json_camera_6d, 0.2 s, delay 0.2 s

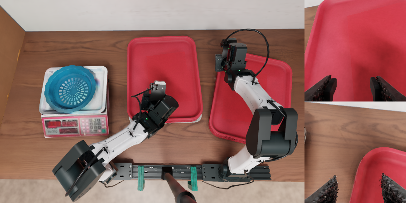R 329 -203 875, 13 -50 86, 98 -6 -19, 42. L 3 -42 819, -6 -64 77, 98 8 15, 35. Camera 916, -2 -31 -95
{"right": {"position": [0.329, -0.203, 0.875], "rotation": [-0.143, -0.866, -0.479, 0.981, -0.058, -0.187], "gripper": 0.042}, "left": {"position": [0.003, -0.042, 0.819], "rotation": [0.161, -0.764, -0.625, 0.985, 0.084, 0.151], "gripper": 0.035}}

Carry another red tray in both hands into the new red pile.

{"right": {"position": [0.264, -0.229, 0.882], "rotation": [-0.148, -0.861, -0.488, 0.980, -0.062, -0.187], "gripper": 0.042}, "left": {"position": [-0.062, -0.044, 0.824], "rotation": [0.141, -0.774, -0.617, 0.986, 0.057, 0.154], "gripper": 0.037}}
